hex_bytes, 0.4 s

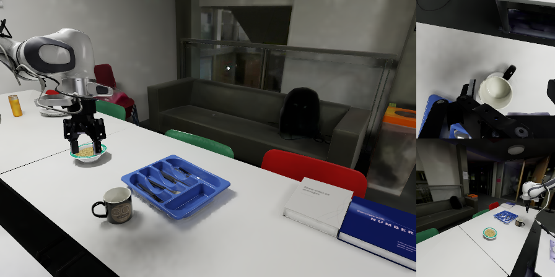R -347 366 679, 6 95 -30, -90 18 40, 88. Camera 624, 1 41 91, 100 -2 0

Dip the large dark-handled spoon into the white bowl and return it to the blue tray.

5AB7168B981D7204691E0
